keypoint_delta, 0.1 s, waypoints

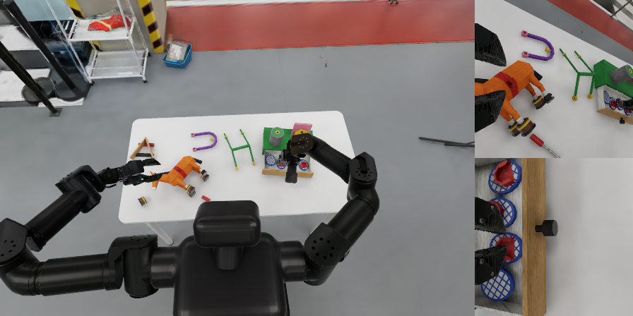R 242 1228 630, 2 97 25, -100 -1 8, 16. L -324 1050 511, 55 69 47, 28 37 -88, 33. Camera 1280, 0 88 47, 100 0 0

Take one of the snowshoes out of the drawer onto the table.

R500514502497500502506500502 L500500500502501496499498504
